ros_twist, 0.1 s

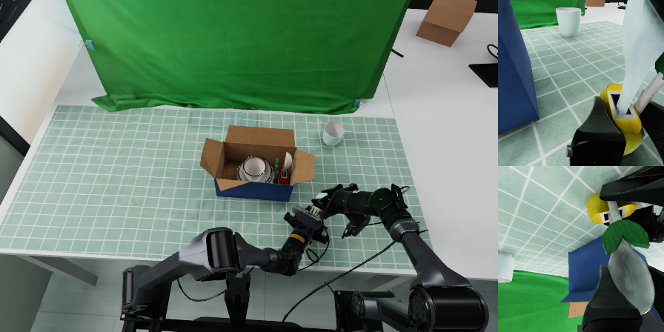R 277 -183 126, 42 48 -77, -70 71 6, 37. L 271 -183 28, 81 -48 -34, -50 -86 0, 42. Camera -121 29 938, 52 1 -85, 6 -100 3

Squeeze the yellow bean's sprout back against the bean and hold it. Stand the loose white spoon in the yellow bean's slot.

right_twist: {linear: {x: 0.000, y: 0.000, z: 0.000}, angular: {x: 0.00, y: 0.00, z: 0.00}}
right_gripper: {position: 0.031}
left_twist: {linear: {x: 0.000, y: 0.000, z: 0.000}, angular: {x: 0.00, y: 0.00, z: 0.00}}
left_gripper: {position: 0.035}
